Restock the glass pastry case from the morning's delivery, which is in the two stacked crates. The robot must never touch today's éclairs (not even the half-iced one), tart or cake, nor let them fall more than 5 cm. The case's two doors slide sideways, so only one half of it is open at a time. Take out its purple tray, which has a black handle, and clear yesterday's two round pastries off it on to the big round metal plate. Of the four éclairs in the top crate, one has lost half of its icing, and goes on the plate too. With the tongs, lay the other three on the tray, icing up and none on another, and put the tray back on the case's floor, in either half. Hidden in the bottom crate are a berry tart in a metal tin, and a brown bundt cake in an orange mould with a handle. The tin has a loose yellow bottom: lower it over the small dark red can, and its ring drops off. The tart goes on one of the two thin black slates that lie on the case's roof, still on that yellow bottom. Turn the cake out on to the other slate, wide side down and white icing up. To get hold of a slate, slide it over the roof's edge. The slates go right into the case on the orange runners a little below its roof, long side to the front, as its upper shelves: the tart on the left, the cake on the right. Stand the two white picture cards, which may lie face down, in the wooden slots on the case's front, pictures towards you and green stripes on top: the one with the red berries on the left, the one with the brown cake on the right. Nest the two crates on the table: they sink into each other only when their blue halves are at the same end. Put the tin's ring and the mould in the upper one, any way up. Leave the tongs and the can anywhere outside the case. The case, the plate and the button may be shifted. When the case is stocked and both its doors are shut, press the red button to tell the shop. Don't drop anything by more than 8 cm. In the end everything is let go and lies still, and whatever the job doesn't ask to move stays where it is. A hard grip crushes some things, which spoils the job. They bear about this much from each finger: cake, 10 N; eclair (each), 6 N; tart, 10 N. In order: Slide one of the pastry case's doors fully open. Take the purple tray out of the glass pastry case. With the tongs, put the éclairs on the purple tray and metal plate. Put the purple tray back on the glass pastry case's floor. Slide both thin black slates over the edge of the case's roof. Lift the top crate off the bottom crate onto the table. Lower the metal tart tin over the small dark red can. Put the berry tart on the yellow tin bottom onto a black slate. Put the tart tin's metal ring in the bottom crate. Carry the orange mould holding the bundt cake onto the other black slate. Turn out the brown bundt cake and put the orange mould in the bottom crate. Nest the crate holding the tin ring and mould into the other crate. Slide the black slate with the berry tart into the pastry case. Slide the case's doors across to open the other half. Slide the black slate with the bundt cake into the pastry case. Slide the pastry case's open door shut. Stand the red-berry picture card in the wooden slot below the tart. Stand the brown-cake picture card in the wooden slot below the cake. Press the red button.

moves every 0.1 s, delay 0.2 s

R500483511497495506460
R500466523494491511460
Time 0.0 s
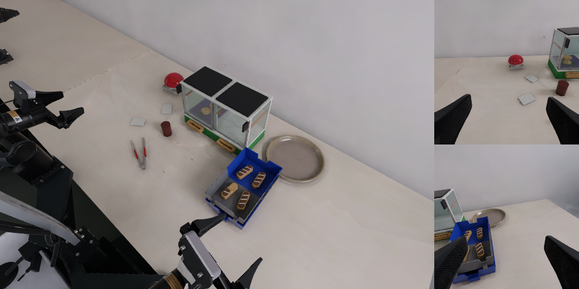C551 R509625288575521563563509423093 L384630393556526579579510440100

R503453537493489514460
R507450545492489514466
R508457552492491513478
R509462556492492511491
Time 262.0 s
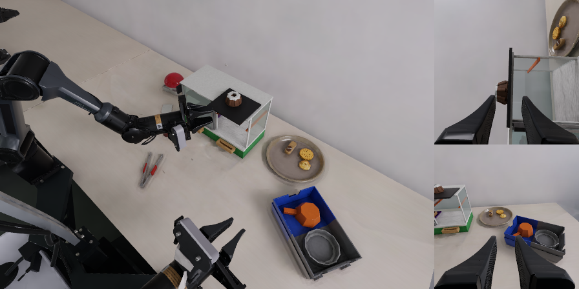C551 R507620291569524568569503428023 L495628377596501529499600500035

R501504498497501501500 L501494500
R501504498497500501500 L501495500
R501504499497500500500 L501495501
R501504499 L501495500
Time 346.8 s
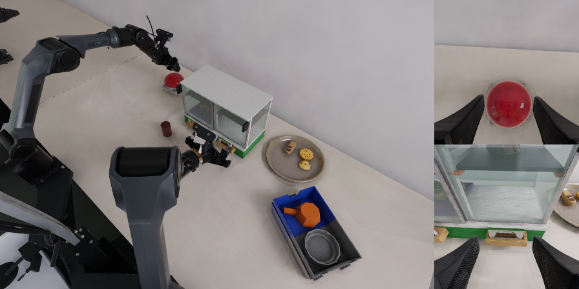C551 R501660375553545571580501440069 L450652473535583544578500437065

hold
hold
R500491488501500502500 L499500500500500500495
R500482476501499503500 L499500500500500500495
R500475468502499504500 L500500499500500500490
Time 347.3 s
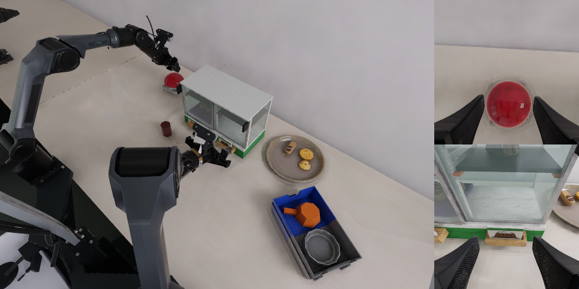C551 R501659374553545571580501440069 L450652473535583544578500437064

R499483478501499504500 L500500499500500500490
R497487477501498505500 L500500500500500500490
R497489471501498505500 L500500500500500500490
R498487463501498506500 L500500500500500500490
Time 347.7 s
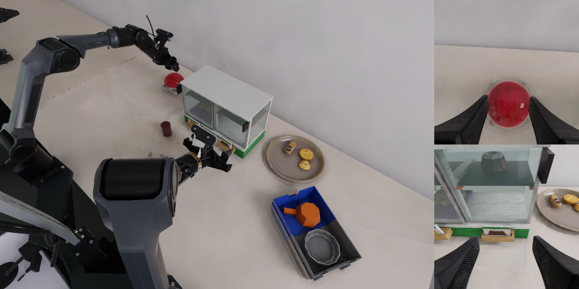C551 R500651366552544573580504440069 L450652473535583544578500437050

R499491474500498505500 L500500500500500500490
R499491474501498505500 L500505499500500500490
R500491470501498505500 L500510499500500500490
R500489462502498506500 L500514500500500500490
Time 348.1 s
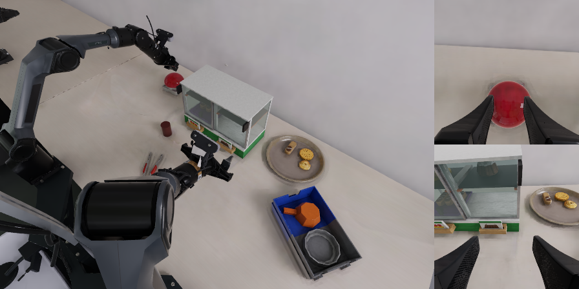C551 R500645354549545575581509442069 L450652473535583544578500437034

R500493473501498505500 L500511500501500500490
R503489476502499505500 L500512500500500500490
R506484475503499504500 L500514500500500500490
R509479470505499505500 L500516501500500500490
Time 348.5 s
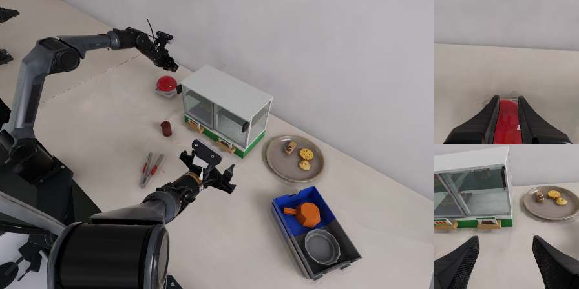C551 R501641345547544576581514443069 L450654473536582545578500437021

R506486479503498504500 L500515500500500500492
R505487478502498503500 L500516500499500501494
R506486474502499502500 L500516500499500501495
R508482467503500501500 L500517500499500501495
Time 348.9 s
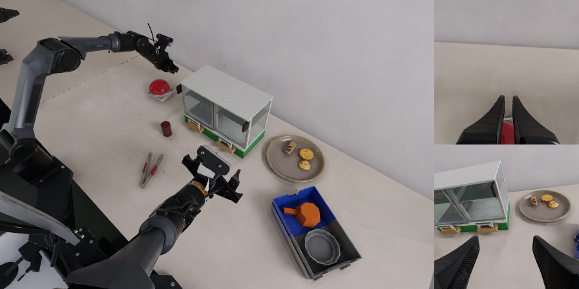C551 R504632336545540579580521444069 L450657473536582545578500437005

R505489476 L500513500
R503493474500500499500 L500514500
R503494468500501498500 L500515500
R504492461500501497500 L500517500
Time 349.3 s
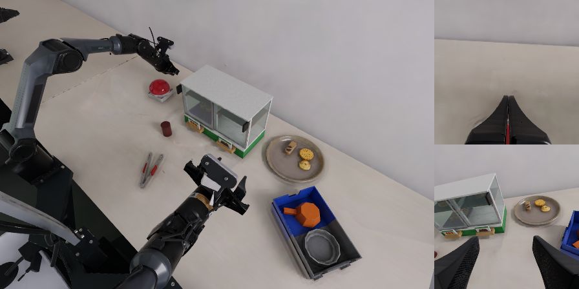C551 R506627328547536581579524444069 L450660473535582545578501437000

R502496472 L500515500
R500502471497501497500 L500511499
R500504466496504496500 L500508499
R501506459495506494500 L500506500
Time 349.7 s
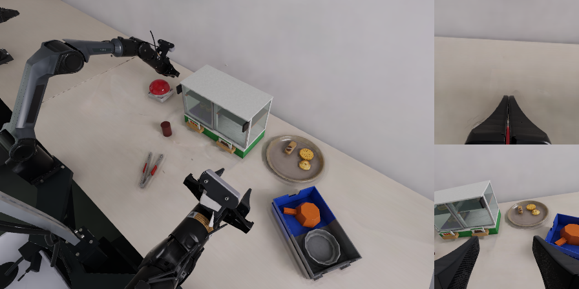C551 R508623317550533580579522442069 L450662473535582545578501437000

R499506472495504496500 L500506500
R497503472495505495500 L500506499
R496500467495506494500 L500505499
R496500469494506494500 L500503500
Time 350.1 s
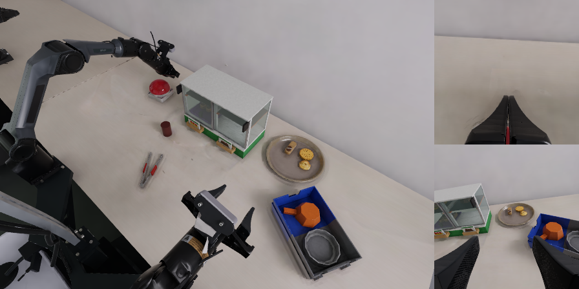C551 R508622306557529577577517438069 L450663473535582545578501437000

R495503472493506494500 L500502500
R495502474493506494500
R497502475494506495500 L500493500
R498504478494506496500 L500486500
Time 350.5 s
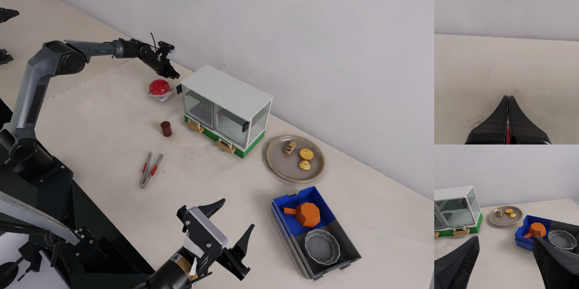C551 R507620296565525572572508432069 L450664473535583544578501437000

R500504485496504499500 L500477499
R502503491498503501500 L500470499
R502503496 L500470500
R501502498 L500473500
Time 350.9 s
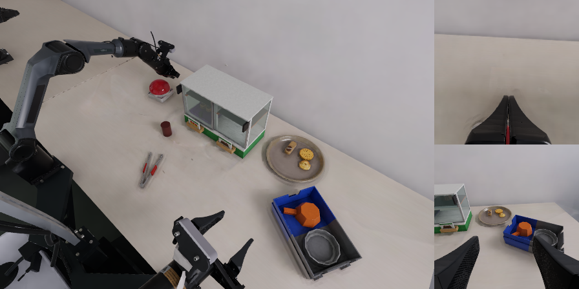C551 R507621290570525567569501427069 L450660473535583544578500437000

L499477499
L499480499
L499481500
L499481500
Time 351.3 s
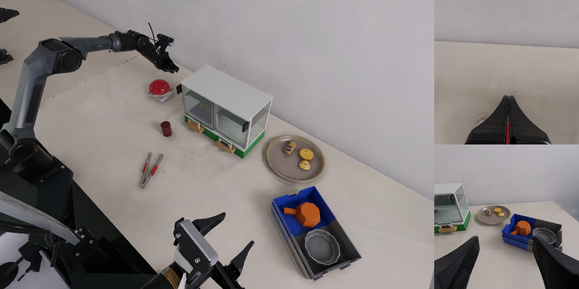C551 R507621290570525567568502427069 L450656473535583544578500437000

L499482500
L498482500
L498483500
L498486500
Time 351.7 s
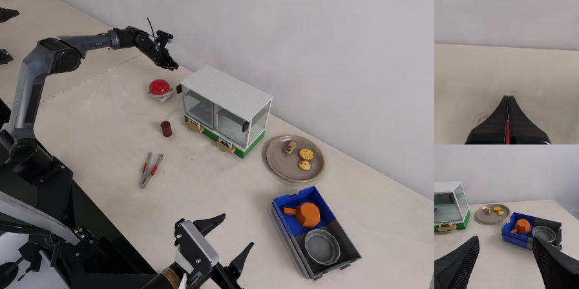C551 R507622290570526566568502427069 L450652473535583544578500437000

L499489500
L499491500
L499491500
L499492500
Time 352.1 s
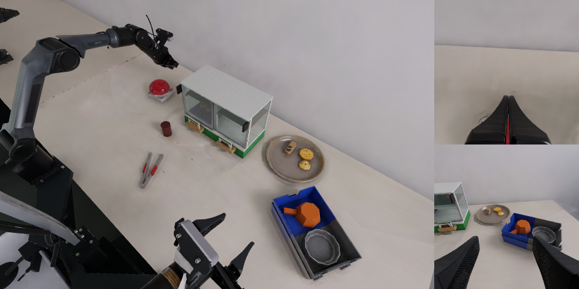C551 R507621290570526566568502427069 L450651473535583544578501437000

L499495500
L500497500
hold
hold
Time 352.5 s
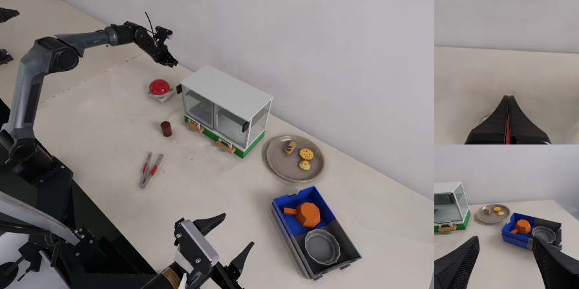C551 R507622290570526566568502427069 L450649473535582544578501437000

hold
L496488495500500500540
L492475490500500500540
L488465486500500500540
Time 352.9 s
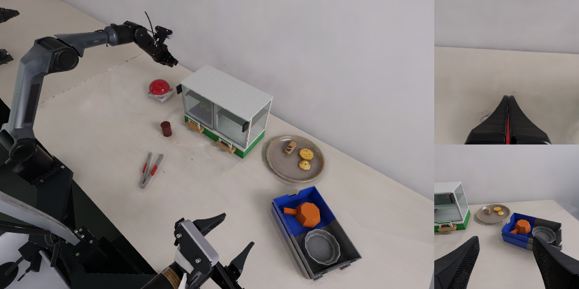C551 R507622290570526566568502427069 L450647472535582544578501437021

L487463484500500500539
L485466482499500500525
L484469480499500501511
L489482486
